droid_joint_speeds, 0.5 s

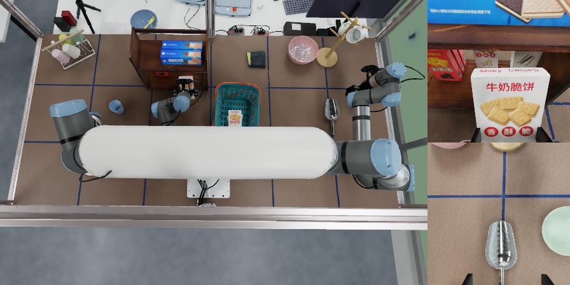R joints 96 -95 96 -95 141 -8, 445 -833 237, 2 13 -99, 0 -99 -13, 87. L joints -24 -121 -111 -93 -71 -73, 489 134 192, 60 0 -80, 1 -100 1, 75. Camera -152 -17 1611, 22 -1 -98, 0 -100 1

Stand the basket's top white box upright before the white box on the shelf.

[0.00, 0.00, 0.00, 0.00, 0.00, 0.00, 0.00, -0.01, -0.11, 0.84, -1.06, 0.57, 0.27, 0.15]
